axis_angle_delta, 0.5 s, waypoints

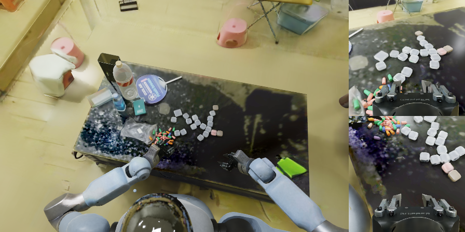R 322 -284 116, 36 34 -87, 74 -67 4, 44. L 425 -30 115, 59 -50 -63, -65 -76 0, 44. Camera 71 -37 1253, 41 -1 -91, -3 -100 -1

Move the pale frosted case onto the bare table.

right position: 1.1 1.2 -3.1; rotation: -0.41 0.51 0.75 14.2; gripper: 4.4
left position: 1.7 -12.8 -6.9; rotation: -0.35 -0.42 -0.84 8.3; gripper: 4.4
